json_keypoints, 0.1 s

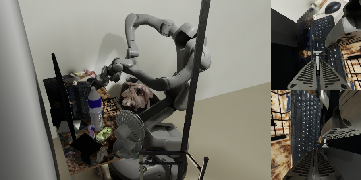R 593 -265 125, 83 -8 -56, 56 3 83, 2. L 637 -215 136, 53 -40 -75, -79 10 -61, 7. Camera 881 1421 1241, -28 -78 -56, -94 34 0
{"right": {"points": [493.4, -255.9, 192.1, 586.4, -265.6, 116.0, 598.8, -264.8, 134.3]}, "left": {"points": [574.1, -167.6, 225.7, 626.5, -214.0, 127.2, 648.1, -216.8, 143.8]}}

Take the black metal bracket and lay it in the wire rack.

{"right": {"points": [494.8, -256.6, 192.9, 588.5, -266.4, 118.0, 599.7, -265.7, 134.6]}, "left": {"points": [575.3, -166.6, 226.5, 631.5, -212.4, 130.4, 647.1, -214.6, 142.6]}}
